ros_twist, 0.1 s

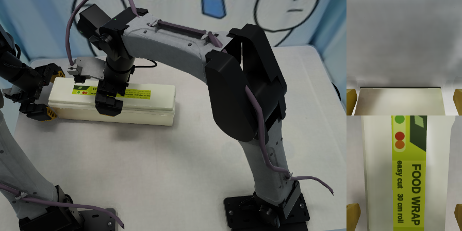R 315 136 84, 3 32 -95, 99 -13 -1, 94. L 340 299 22, -6 -38 -93, 99 -14 0, 94. Camera -38 27 637, 44 -8 -89, -9 -99 4

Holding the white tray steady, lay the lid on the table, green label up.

right_twist: {linear: {x: 0.000, y: 0.000, z: 0.000}, angular: {x: 0.00, y: 0.00, z: 0.00}}
right_gripper: {position: 0.094}
left_twist: {linear: {x: 0.002, y: 0.001, z: 0.005}, angular: {x: 0.04, y: 0.02, z: -0.01}}
left_gripper: {position: 0.094}
